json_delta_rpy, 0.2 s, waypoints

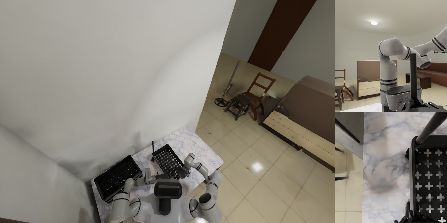R 303 -181 96, 0 0 -100, 80 59 0, 7. L 223 -58 296, 21 -98 0, -98 -21 0, 11. Camera -114 7 1340, 70 -1 -71, 1 -100 3

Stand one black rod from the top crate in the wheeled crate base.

{"right": {"position": {"x": 0.0, "y": 0.1, "z": 0.0}, "rotation": {"roll": -0.1, "pitch": 0.1, "yaw": 0.0}, "grip": 0.00}, "left": {"position": {"x": 0.8, "y": 1.0, "z": -7.7}, "rotation": {"roll": 0.4, "pitch": 0.1, "yaw": 0.0}, "grip": 0.00}}
